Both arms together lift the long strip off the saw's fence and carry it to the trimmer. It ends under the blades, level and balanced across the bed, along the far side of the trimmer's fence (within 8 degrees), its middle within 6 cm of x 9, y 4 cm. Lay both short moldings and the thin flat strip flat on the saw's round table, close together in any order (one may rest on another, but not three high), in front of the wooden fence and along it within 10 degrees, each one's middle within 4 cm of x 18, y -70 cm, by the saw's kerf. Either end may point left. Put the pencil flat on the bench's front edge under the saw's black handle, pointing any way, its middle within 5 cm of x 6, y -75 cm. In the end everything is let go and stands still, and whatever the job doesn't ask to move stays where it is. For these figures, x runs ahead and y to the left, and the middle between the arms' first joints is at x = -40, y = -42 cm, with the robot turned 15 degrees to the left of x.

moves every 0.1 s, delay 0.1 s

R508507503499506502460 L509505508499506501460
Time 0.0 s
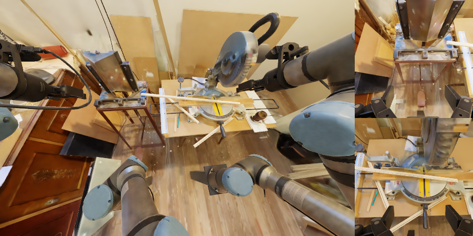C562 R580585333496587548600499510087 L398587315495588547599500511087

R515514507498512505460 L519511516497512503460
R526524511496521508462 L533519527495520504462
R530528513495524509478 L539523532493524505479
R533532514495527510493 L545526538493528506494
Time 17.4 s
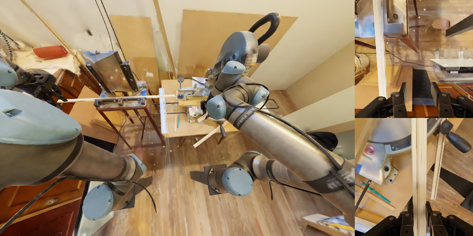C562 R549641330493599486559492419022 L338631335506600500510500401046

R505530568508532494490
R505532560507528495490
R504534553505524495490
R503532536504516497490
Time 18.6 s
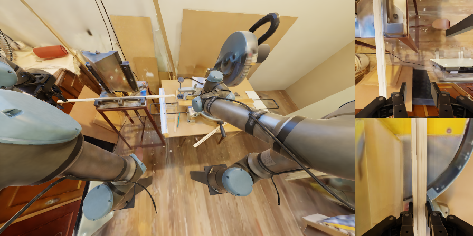C562 R552669362500600500511500401022 L338631335506600500510500401046

R500500500500500500508
R500500500500500500508
hold
hold
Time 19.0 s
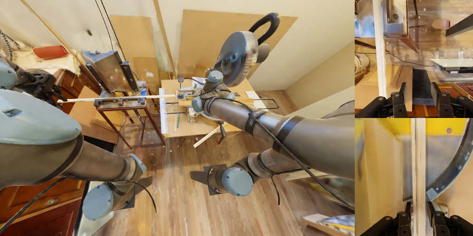C562 R552669362500600500511500401030 L338631335506600500510500401046

hold
hold
R500491500
R500482500
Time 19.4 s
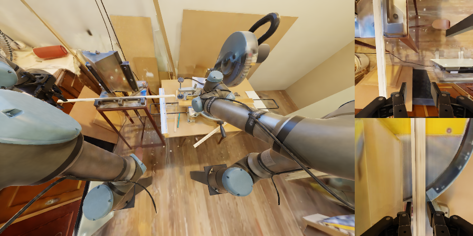C562 R552669362500600500511500401030 L338631335506600500510500401046

R496469498500497501500
R493464496500495501500
R483468488499487502500
R476476483498481502500
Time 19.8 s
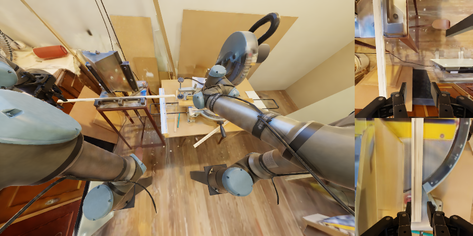C562 R550659360500600499515499401030 L338631335506600500510500401046

R467489476497473503500
R464495475497470503500
R462503472496468504500
R462506472496468504500
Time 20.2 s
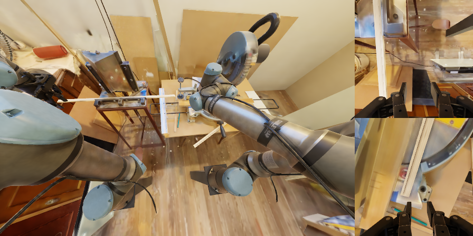C562 R539656352497600495546497411030 L338631335506600500510500401046

R462509471496468504500
R463511471496469503500
R463513471496469503500
R463514471496469503500
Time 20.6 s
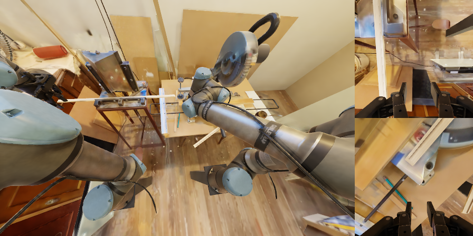C562 R525659342496599489577496437030 L338631335506600500510500401046

R462517470496468504500
R463519470496468504500
R466525471496471503500
R468529472497473503500
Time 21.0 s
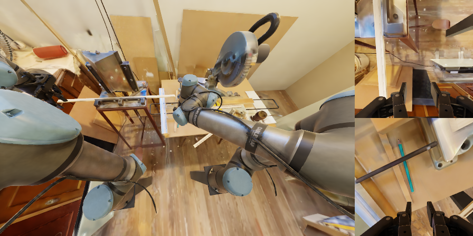C562 R511665332497598482596498472030 L338631335506600500510500401046

R478530478498481502500
R485528484499488502500
R494526490499495500500
R496525492499497500500
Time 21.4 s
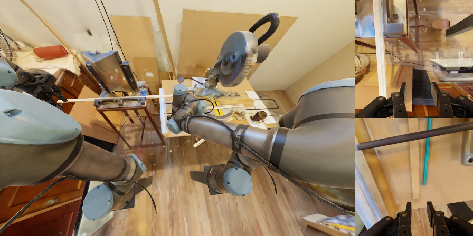C562 R504675324499598480600500494030 L338631335506600500510500401046

R499515495
R499506498
hold
hold
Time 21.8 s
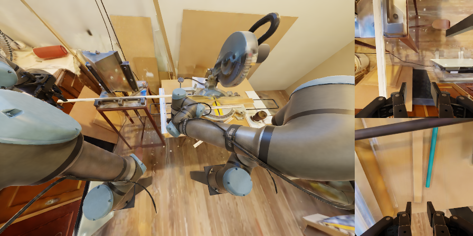C562 R503680323500598479600499496030 L338631335506600500510500401046

R499500502503500500500
R499500505507500500500
R499509504507500500500
R499518501504500501500
R499523498
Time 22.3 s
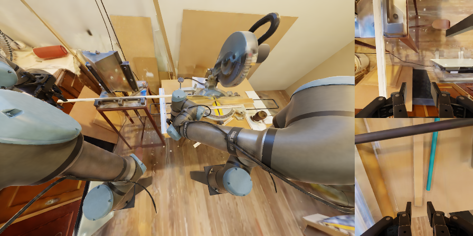C562 R503681324500599485600500496030 L338631335506600500510500401046

R500522498
R500513498
R500507499
R500501499501500500469
